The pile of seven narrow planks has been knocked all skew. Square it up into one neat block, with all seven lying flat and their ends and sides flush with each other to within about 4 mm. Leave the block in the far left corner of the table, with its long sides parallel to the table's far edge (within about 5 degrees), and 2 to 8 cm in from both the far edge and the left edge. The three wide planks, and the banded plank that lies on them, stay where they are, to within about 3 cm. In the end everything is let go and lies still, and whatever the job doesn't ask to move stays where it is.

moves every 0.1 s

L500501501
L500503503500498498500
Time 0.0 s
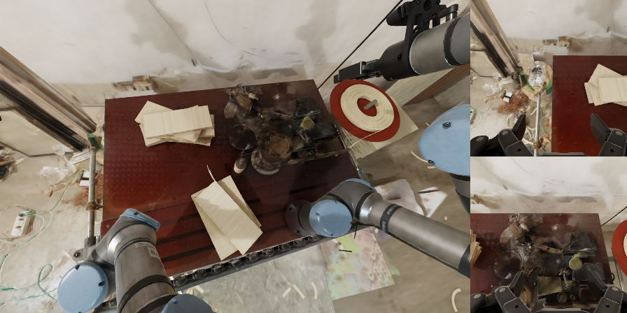C570 R585584345489587548598500522087 L375583296486587547597502524087

L500506506500496495500
L500510510500494492500
L500515515500491489500
L500520520500488486500
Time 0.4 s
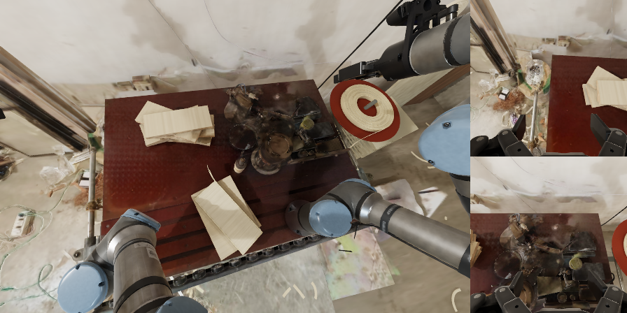C570 R585584345489587548598500522087 L375585298488587547596498528087

L501525524500485483500
L502530528499482480500
L504534531498480477500
L506538534497478475500
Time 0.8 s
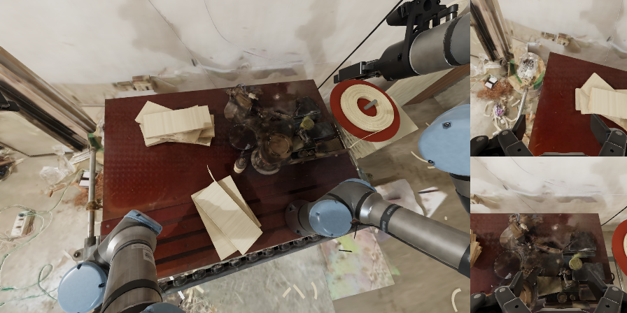C570 R585584345489587548598500522087 L376591304495589546590484540087

L509543536495476473500
L512547538493474472500
L516550539492473472500
L519554540490471472500
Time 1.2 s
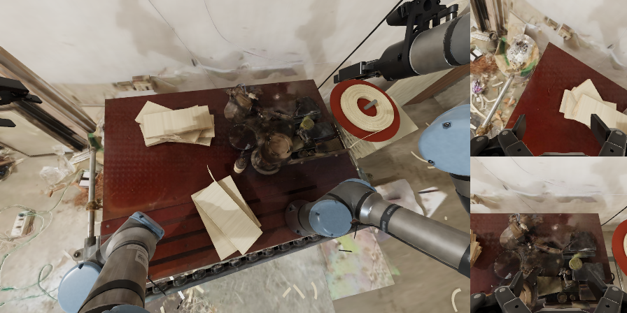C570 R585584345489587548598500522087 L378603314508591541572466561087

L523556539488471472500
L526559538486470472500
L529560537484469473500
L532562535483469474500
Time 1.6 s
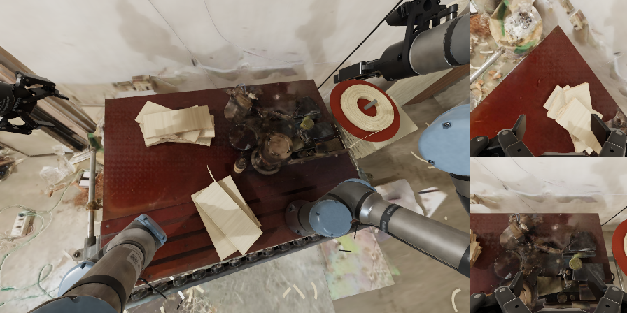C570 R585584345489587548598500522087 L384616323520592535545460580087

L535562532482469475500
L537562529481470477500
L538561526480471478500
L539559523479473480500
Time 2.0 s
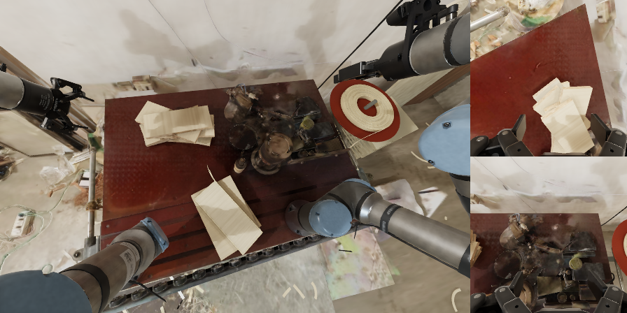C570 R585584345489587548598500522087 L392631330530591527516467593087

L539557520479474482500
L538554517480476484500
L536550514481478486500
L533545511482480488500
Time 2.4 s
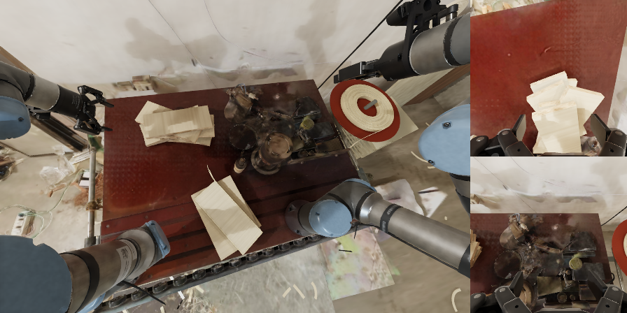C570 R585584345489587548598500522087 L401644335538590519492483598087

L530540508484482490500
L526534506486485492500
L521527504489488494500
L515520503492492496500
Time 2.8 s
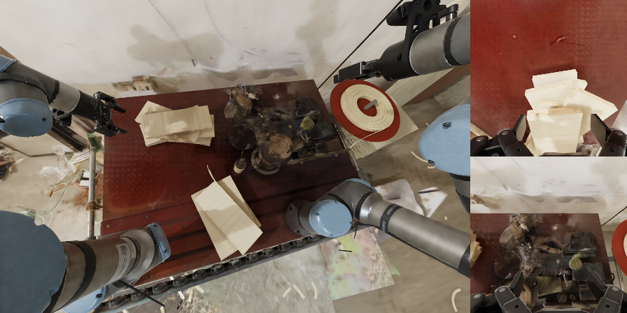C570 R585584345489587548598500522087 L407652336542590514479495598087

L510513501495495497500
L506508501497497498500
L503504500
L502502500
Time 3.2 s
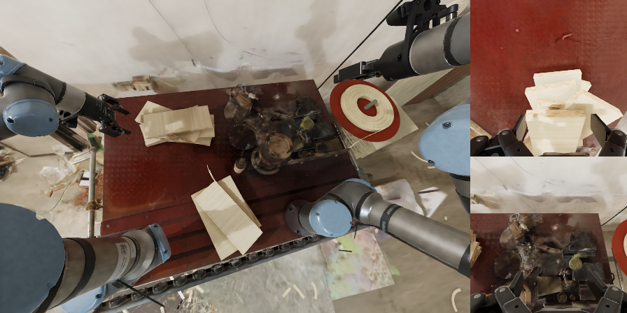C570 R585584345489587548598500522087 L409654336544589512475500597087

hold
R498501501
R494503503499502502500
R487506507497504504500
R478510512496507507500
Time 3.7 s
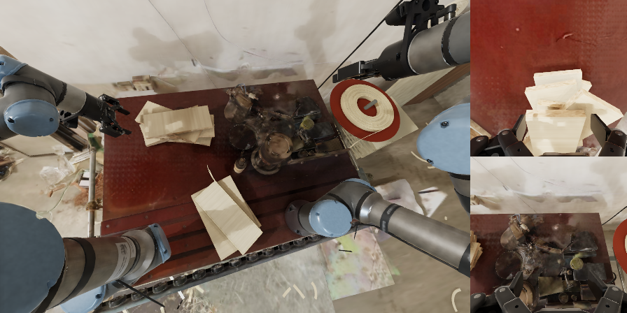C570 R584584345489587547598502521087 L410655336544589512475500597087

R468515517494510510500
R459519521492513513500
R450524524489516515500
R442530526487519517500
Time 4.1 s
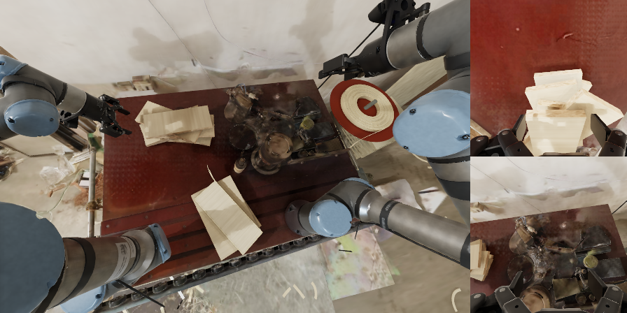C570 R575588350484589543599512510087 L410655336544589511475500597087

R435535527485522519500
R429539528483524520500
R424544527481526520500
R420549526479528520500
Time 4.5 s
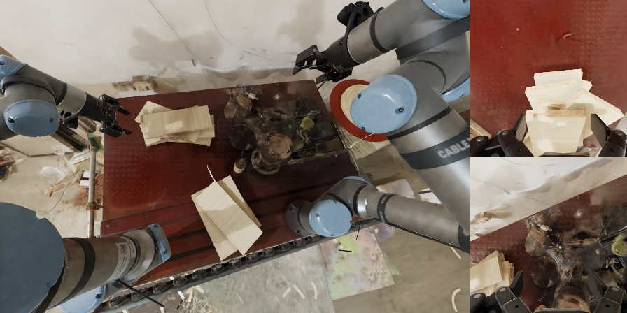C570 R559598357477591534595528488087 L410655336544589511475500597087

R417553523477530520500
R415557520475531519500
R415561516474532518500
R415564512473532516500
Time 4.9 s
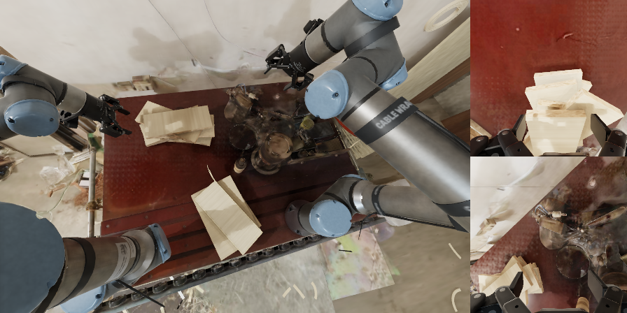C570 R542609361470592524585537462087 L410655336544589511475500597087

R417565508472533515500
R420567504471532513500
R423567500471532511500
R428566497471531509500
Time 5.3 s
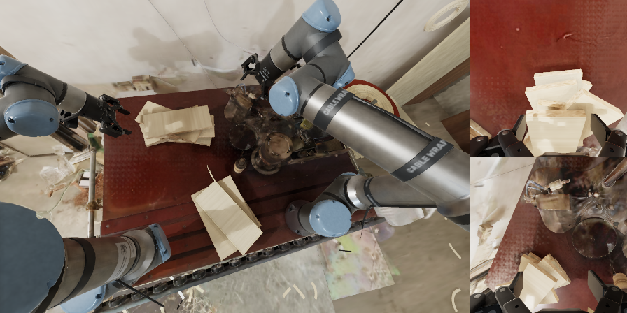C570 R522625363464592511566534433087 L410655336544589511475500597087

R433564494472529507500
R438561491473527506500
R444557490475525504500
R451552489477523503500
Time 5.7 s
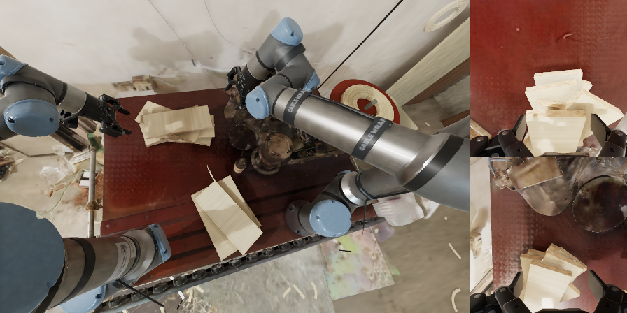C570 R505642362459591498543517412087 L410655336544589511475500597087

R458546489480520502500
R465539489483517501500
R473531491486513501500
R480523493490509501500
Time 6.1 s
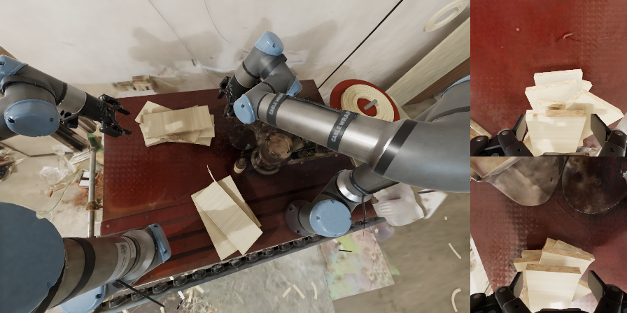C570 R496652359457590490529504404087 L410655336544589511475500597087

R487514496494506500500
R492508498497503500500
R496504499
R497502499
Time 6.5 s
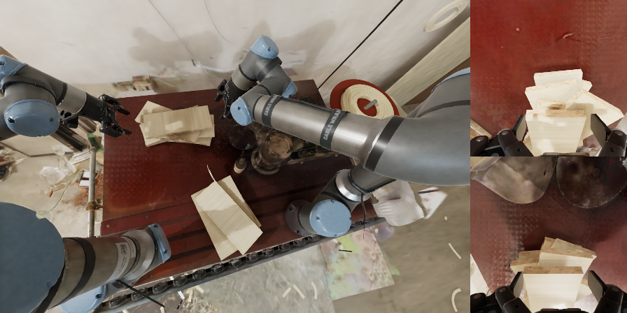C570 R494654358456589489526500403087 L410655336544589511475500597087

hold
hold
hold
hold
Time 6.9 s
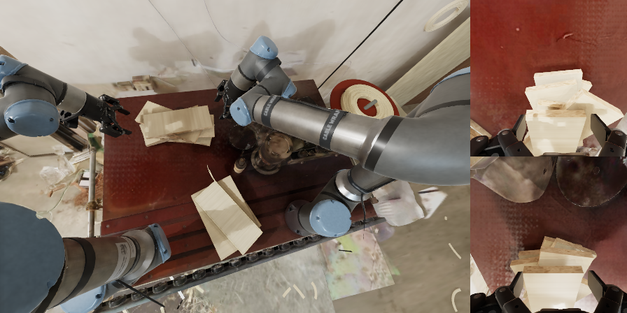C570 R493655358456589489526500403087 L410655336544589511475500597087

hold
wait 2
R498504500500500498460 L503504501499500503460
R496507500501500496460 L505507501498500505460
R496507499501501495460 L506508501498500505460
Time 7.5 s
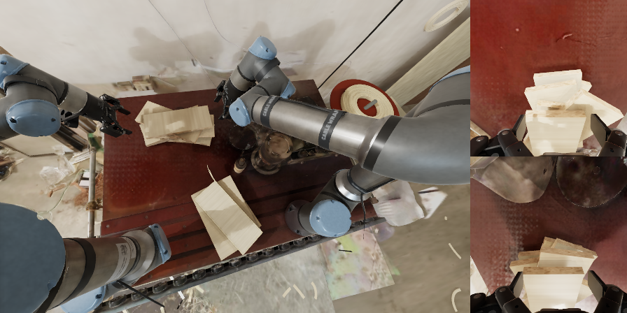C570 R493656358458590489526500403081 L410655337543590511475500597082

R494508499501501494490 L507510501498500506490
R494509499501500494460 L508511501498500506460
R493509499501500494460 L508511501498500506460
R493509499501500494460 L508511501498500506460
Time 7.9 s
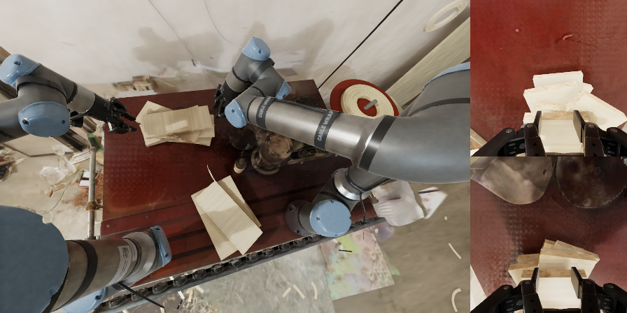C570 R491658358462592490525500403042 L412657337538592510475500597044

R494509499501500494460 L508511501498500506460
R494508499501500494463 L507510501498500506460
R495507499501500495477 L507510501498500505471
R496506499501500496490 L505508500498500504486
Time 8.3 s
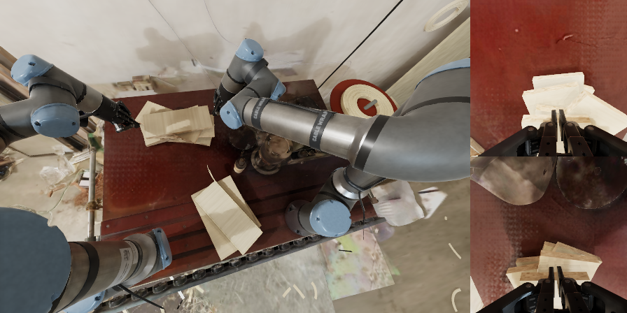C570 R490660358466594491525499403005 L413659337533594509475500597005

R497505499501500497493 L504508500498500503492
R497505499 L504507500499500503500
R497505499501500497500 L504507500
R497505499 L503507500
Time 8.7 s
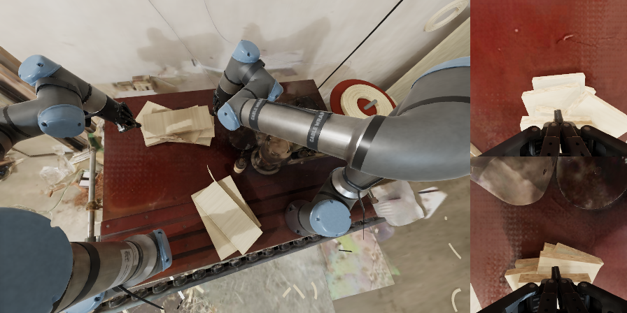C570 R489661357469595491525500403000 L414661338531595508475500597000

R497504499 L503507500499500502500
R498504499 L503507500
R498504499500500498500 L503506500
R498504500 L503506500
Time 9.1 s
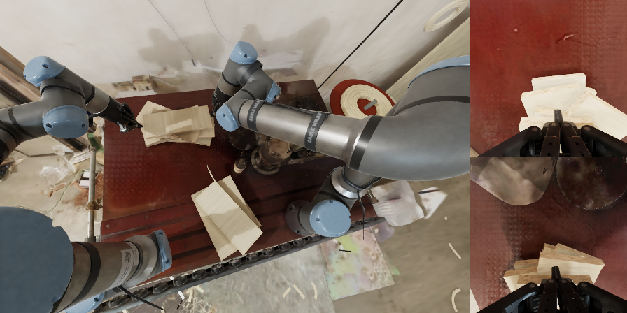C570 R489662357470595492525500403000 L415662338529595508475500597000

R498504500 L502506500499500501500
R498503500 L502505499
R498503499 L503505500
R498502499 L503504500
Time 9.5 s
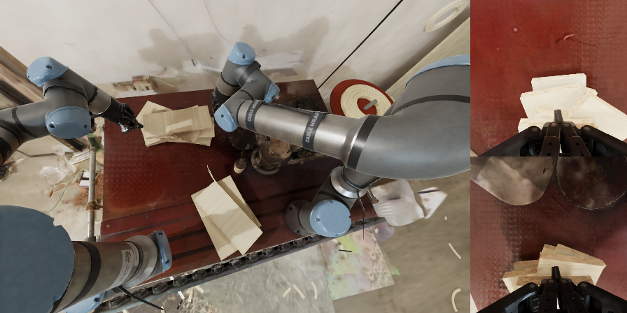C570 R488663357471595492525499403000 L415663338529595508475500597000

R497501499 L504504500
R497501499 L504503500
R496500499 L504503500
R496499500 L504502500
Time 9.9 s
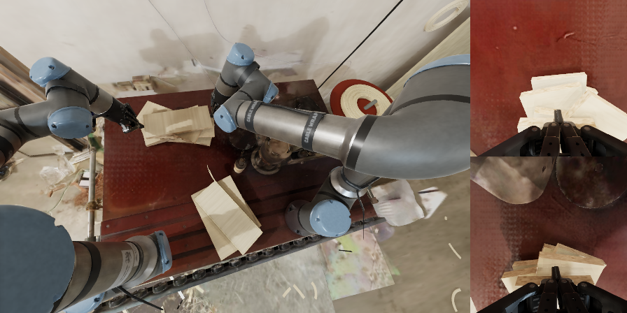C570 R488663357471595492525499403000 L416663338529596507475500597000

R497499500 L503502500
R497499500 L503502500
R498499499 L503502499
R498499499 L503502499
R498499499 L503501499
R498499499 L503502499
R498499499 L503501499
R498499499 L503502499
R497498497500502500500 L501500502499502500500
R497497495500503500500 L500500504499503500500
R496497491500507500500 L497499509499507500500
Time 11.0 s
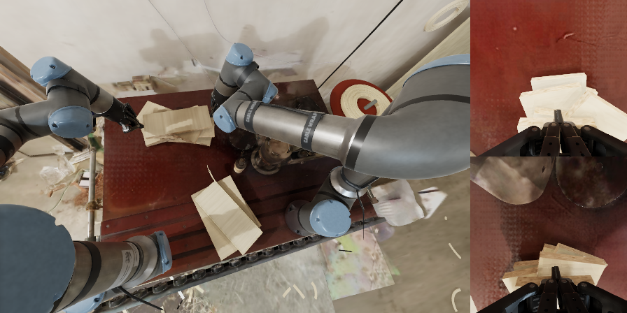C570 R487664357472596492524499403000 L416663338528596507475500597000

R495496487500509500500 L495499513500510500500
R494496484500512500500 L493500516500512499500
R493496483500513501500 L492500518500514499500
R492496482501514501500 L492501519500515499500
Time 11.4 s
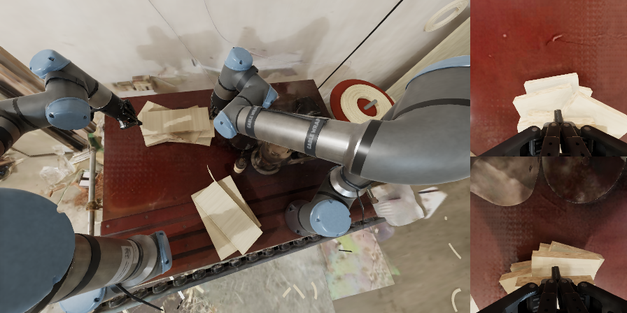C570 R487663354472596495515499401000 L414663342528596504484500599000

R491496482501514501500 L492501520500515499500
R491496481501514501500 L493501520500515499500
R491496481500514501500 L494501520500515499500
R490497481500515501500 L495501520500515499500
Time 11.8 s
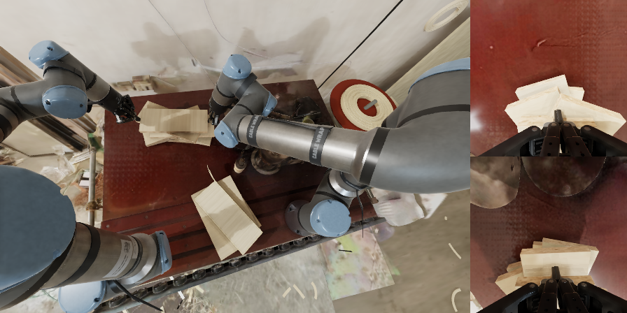C570 R485663350471596498504499400000 L411663346529596501495500600000

R490497482500514501500 L496501520499515500500
R491497486500511501500 L497501515499512500500
R491497487500510501500 L498501514499511500500
R491496488500510501500 L499501513499510499500
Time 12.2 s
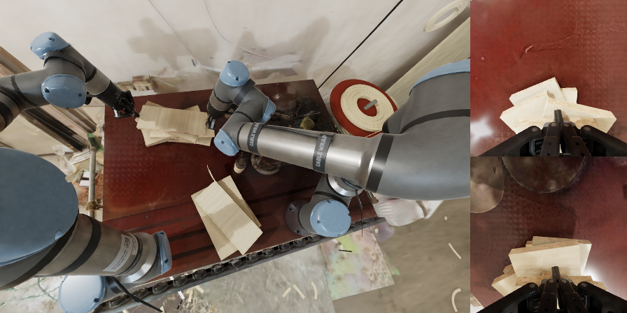C570 R483663346471596501493499400000 L410663351528596498506500600000

R492496489500509501500 L499501512500509499500
R492496489501509501500 L500501512500509499500
R492497489501509501500 L500501512500509499500
R492497490501508501500 L500501511500509499500
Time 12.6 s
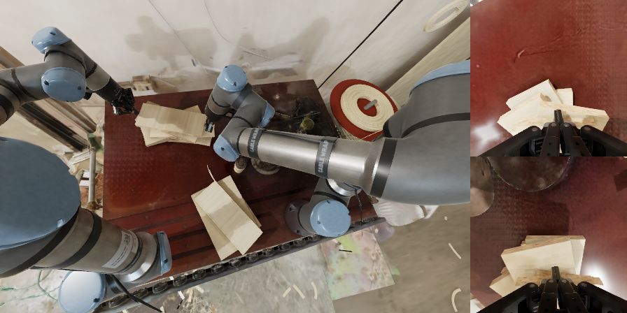C570 R482663343472596503485499401000 L409662354528596496514500599000

R492497491500507501500 L501501510499508499500
R493497492500507501500 L501501509499507500500
R493497493500506501500 L501501508499507500500
R493497493500506501500 L502501507499506500500
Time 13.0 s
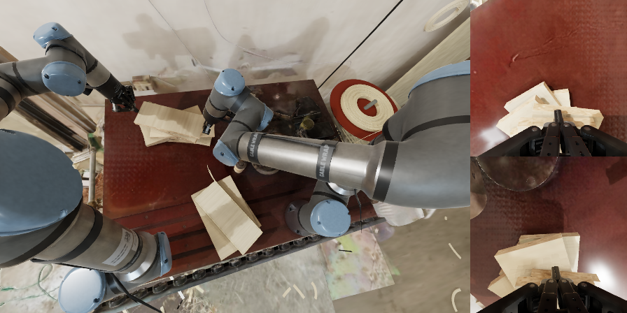C570 R480663341472596505478499402000 L408662356528596494521500598000

R494496494500505501500 L502501506500506499500
R494496494501505501500 L502502505500505499500
R495496495501504501500 L502502505500505499500
R495497496501503501500 L502502504499504499500
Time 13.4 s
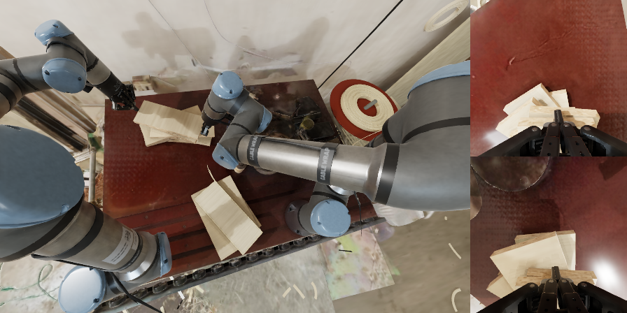C570 R479663340472596507474499403000 L408662358528596493525500597000

R495497496500503501500 L502502504499503499500
R496497497 L502501503499503499500
R496497497500503501500 L503501503499503500500
R496497497 L503501503500503500500
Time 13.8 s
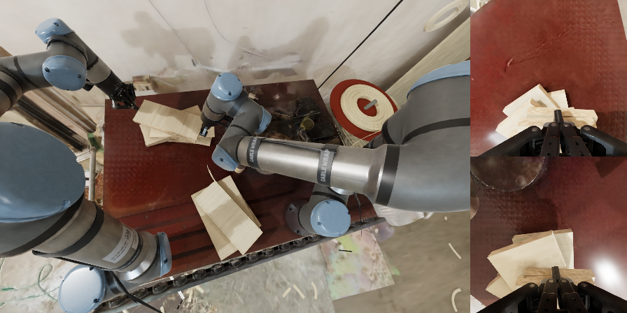C570 R479663339472596507472499404000 L408662359528596492527500596000

R496497497501503501500 L503501503500503500500
R496497497501503501500 L503502503500503499500
R495497497501503501500 L503502503499503499500
R495496497500503501500 L502502503499503499500
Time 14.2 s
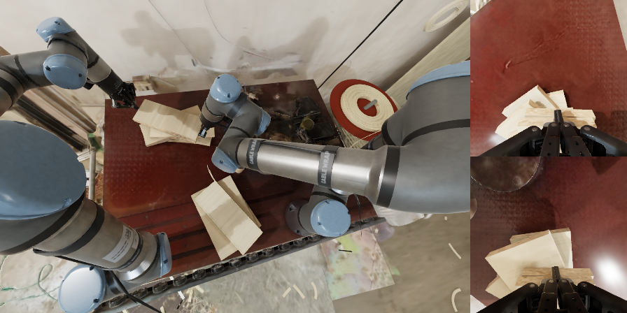C570 R478663338473596508470500405000 L407662360527596492529500596000

R495496497 L503501503499503499500
R496496497500503501500 L503501503499503499500
R496496497 L503501502499503500500
R497497498 L503502501
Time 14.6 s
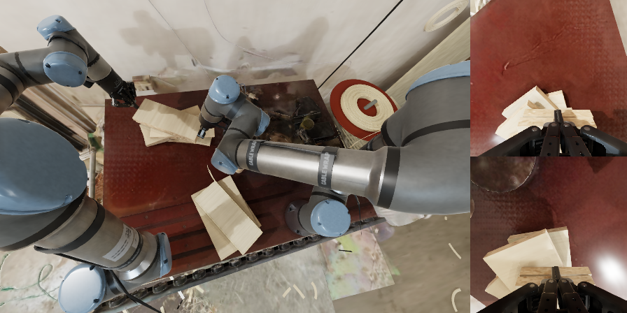C570 R477663337473596509468499405000 L407662361527596491531500595000

R497497499 L503502500
R498497499 L503502500
R498497500 L503502500
R498497500 L503502500
R498497500 L503502499
R498497500 L503501499
R498497500 L503501499
R500497500 L505502500
R501498499500501501500 L506502501500502499500
R501498499 L506502501
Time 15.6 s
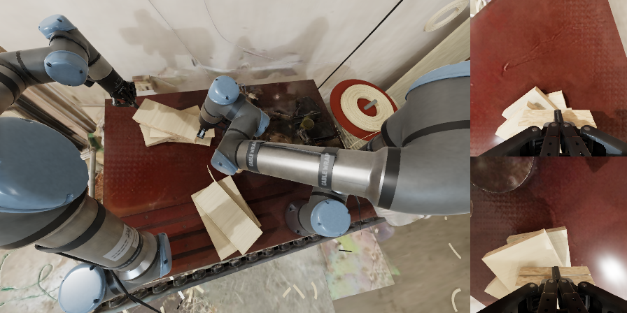C570 R477663337473596509467499406000 L408662361527596490532501595000

R500498499 L506502501
R499498500 L505502500
R499498500 L504503500
R501498499 L501503500
R503499499 L499503501
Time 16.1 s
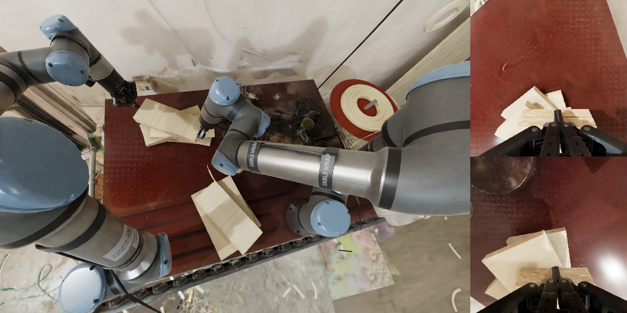C570 R478663337473596509466499406000 L408663361527596490534500594000

R502503499 L499509501
R501508499 L498515500
R500513500 L498520500
R500515500 L498521500
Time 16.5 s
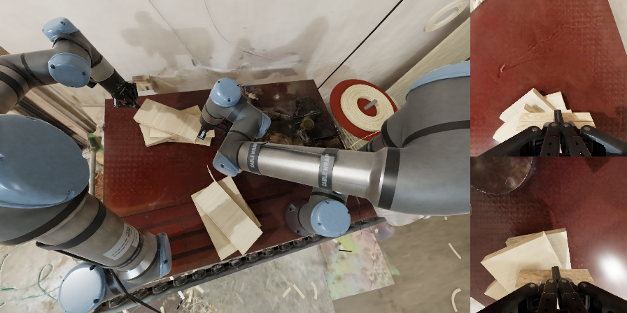C570 R478665337472596509466499406000 L408665362527596490534500594000

R498512500 L501516498
R496507501 L503510498
R497502501 L503505498
R497499501 L503502498
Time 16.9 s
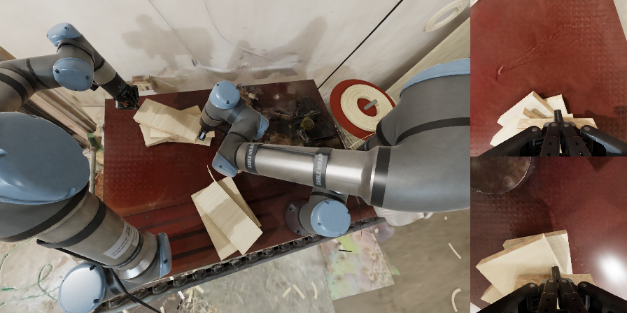C570 R477667337472596509466499406000 L408668362527596490534500594000

R500497502500498500500 L504500497499498500500
R502496504500497500500 L505500494499496500500
R507496507501493500500 L507500490499493500500
R511496510501491501500 L509500486499491499500
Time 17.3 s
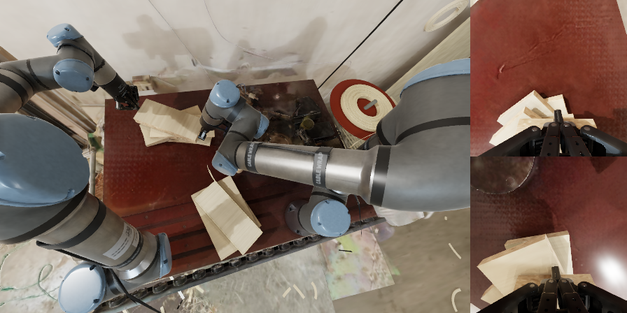C570 R478667337473596508468499405000 L408668361527596491531500595000

R514496512501489501500 L511500483500489499500
R515496513500487501500 L513500481500488499500
R516496514500487501500 L514500480500487499500
R516497514500487501500 L514500480500487499500
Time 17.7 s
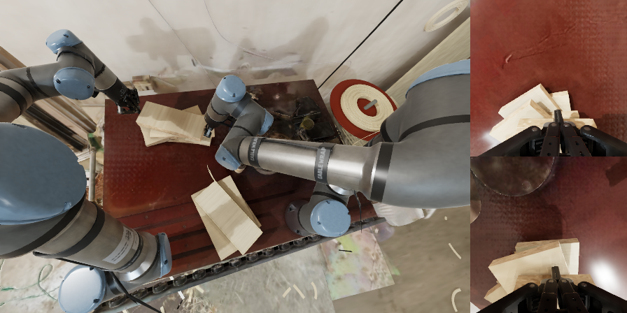C570 R482667340472596506478499402000 L410668357528596494521500598000

R511496511500490501500 L512500484500490499500
R510496511500490501500 L511500485500490499500
R509496510500490501500 L511500486500491499500
R508496510500491501500 L510500487499492499500
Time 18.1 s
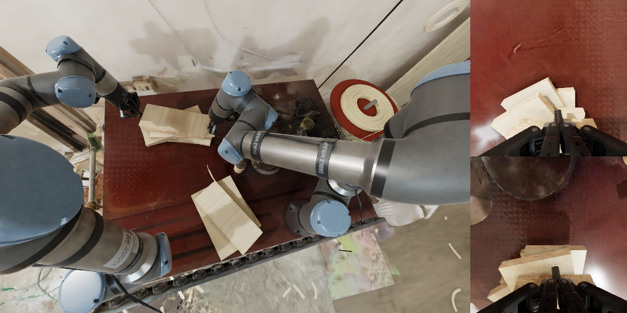C570 R486667343472596503486499401000 L412668353528596496513500599000

R507497509500491501500 L511500487499492499500
R507497509500492501500 L510500488499492499500
R506497509500492501500 L510500488500492499500
R505497508500493501500 L510499490500493500500
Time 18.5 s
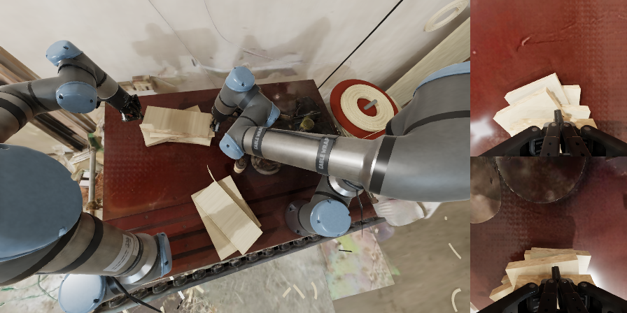C570 R488667345471596501493499400000 L414667350529596498506501600000

R504497507500494501500 L509499490500494500500
R504497506500494501500 L509500491500494500500
R503498506500495501500 L509500492500495499500
R503498505500495501500 L509500493500495499500
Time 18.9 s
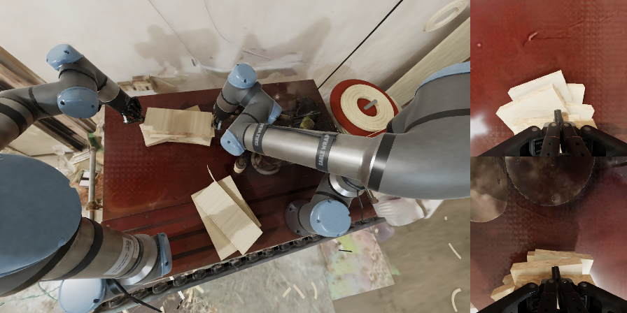C570 R489666347471596500498499400000 L415667348528596499501500600000

R503498505500495501500 L508500493500496499500
R502498504500496501500 L508500494500496499500
R501497504500497501500 L507500495
R501497503500497501500 L506500495
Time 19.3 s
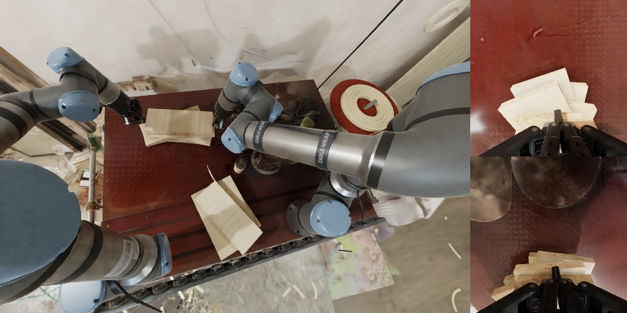C570 R491667348471596499501499400000 L417667347529596500498500600000

R500497503 L506500496500498499500
R500498503500497501500 L506500496
R500498503 L506500496500498500500
R500498503500497500500 L506500496
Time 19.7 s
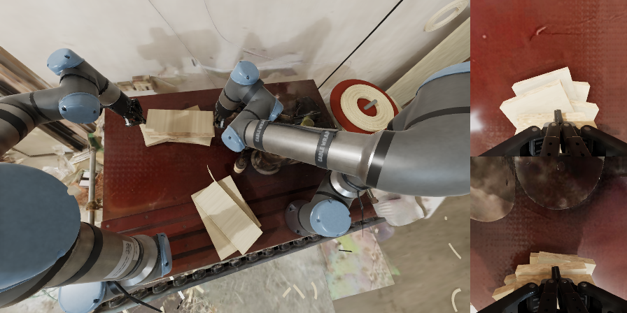C570 R491667348471596498503499400000 L417667346529596501496500600000

R500498502 L506500496500498500500
R500497502500497501500 L506500496
R500497502 L506500496500498499500
R500497502 L506500496500498499500
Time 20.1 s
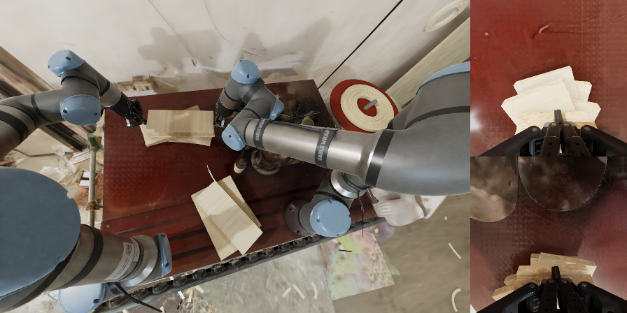C570 R492667349471596498505499400000 L418667345528596501494500600000

R500497502500497501500 L506500496500497499500
R500498503 L506500497
R500498502 L506500497
R499498502 L505500498
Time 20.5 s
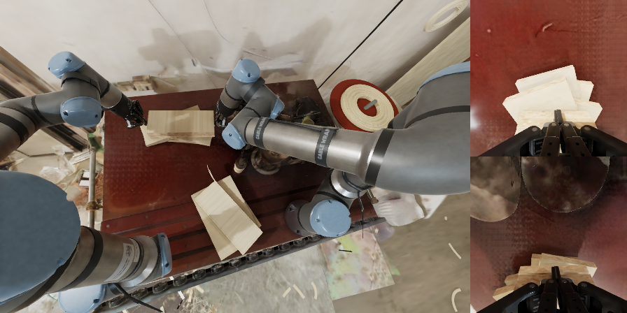C570 R492666350471596497507499400000 L418667344529596502492500600000

R499498501 L505500498
R498498501 L504500499
R498498500 L504500499
R498498500 L503500499
R498497500 L503500499
R498497500 L503500499
R498497500 L503500499
R500498500 L501500499
R503498501 L498501499
R502504500 L498506499
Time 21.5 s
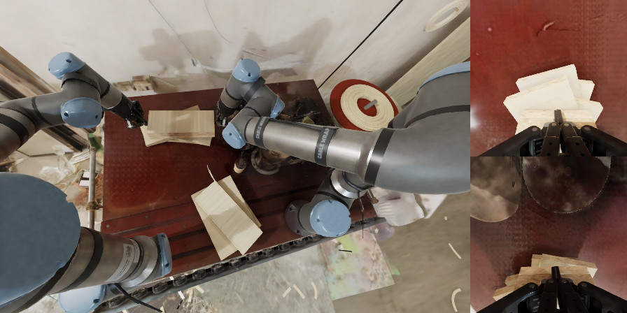C570 R493667350471596497507499400000 L419667344529596502492500600000

R501510500 L498510499
R501517500 L499515499
R500522500 L500518499
R498517500 L502514499
